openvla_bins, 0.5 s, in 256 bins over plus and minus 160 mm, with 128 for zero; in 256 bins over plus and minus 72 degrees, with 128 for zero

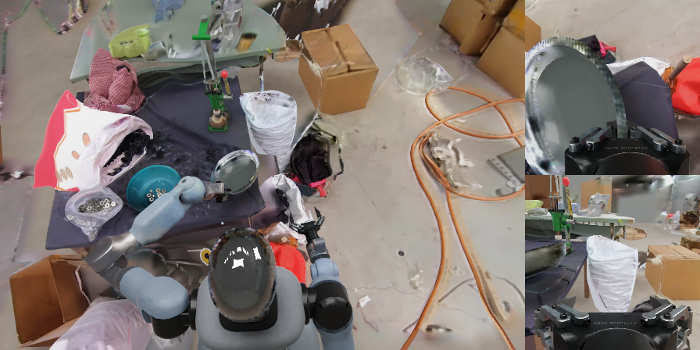R 168 144 1343, -18 -69 70, 98 -20 6, 103. L -140 82 1431, 41 10 91, 5 99 -13, 13. Camera 1360, -2 -52 -85

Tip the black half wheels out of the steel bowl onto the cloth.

128 128 128 128 128 128 255 94 184 138 141 106 157 0
